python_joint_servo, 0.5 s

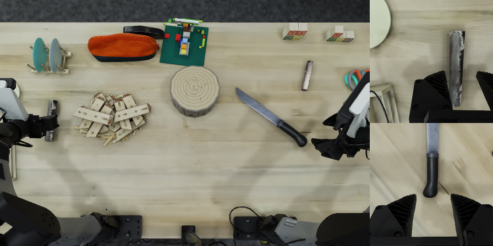R joints -40 99 88 -80 -28 -93, 295 -376 144, 28 38 -88, 80 -60 -1, 55. L joints 40 101 71 -39 18 38, 343 470 64, 45 -1 -89, -1 -100 1, 52. Camera 177 10 870, 19 0 -98, 1 -100 0
right.servo_j([-0.693, 1.730, 1.531, -1.398, -0.493, -1.620])
right.gripper.move(0.055)
left.servo_j([0.706, 1.767, 1.245, -0.685, 0.316, 0.667])
left.gripper.move(0.052)

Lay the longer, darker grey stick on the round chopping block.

right.gripper.move(0.056)
left.servo_j([0.703, 1.822, 1.183, -0.575, 0.318, 0.671])
